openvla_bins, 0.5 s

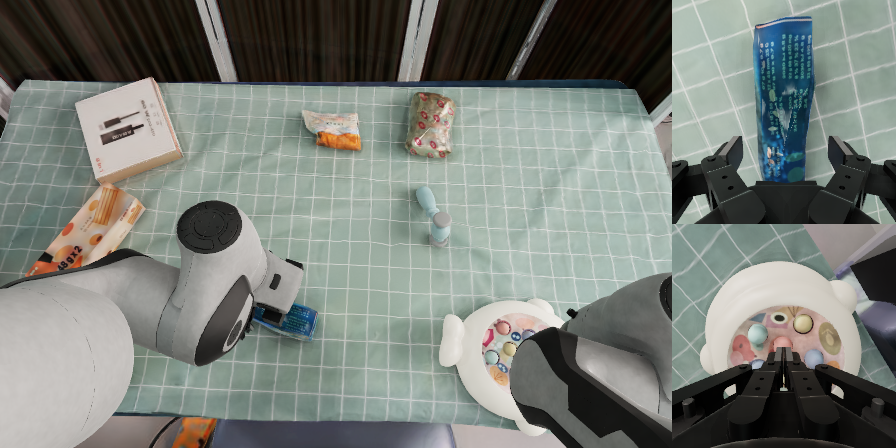R 333 208 742, -1 40 92, -63 71 -31, 1. L -135 135 813, 0 41 91, -33 86 -38, 75. Camera 865, 0 -40 -91

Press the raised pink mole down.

128 133 141 128 128 128 1 128 134 143 128 128 129 225
